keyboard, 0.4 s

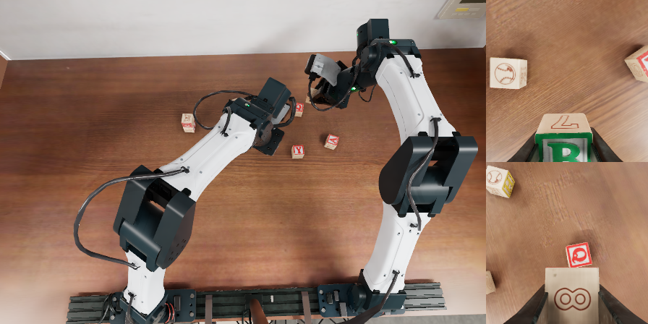R 189 654 438, -51 83 21, 35 -2 94, 29. L 48 695 326, 17 94 28, 86 0 -51, 29. Camera 789, -1 93 35, 100 1 0

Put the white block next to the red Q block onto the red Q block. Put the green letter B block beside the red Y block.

R> a9 f34 w9 k2 q3 x29 L> d23 f41 s14 k1 q22 x29
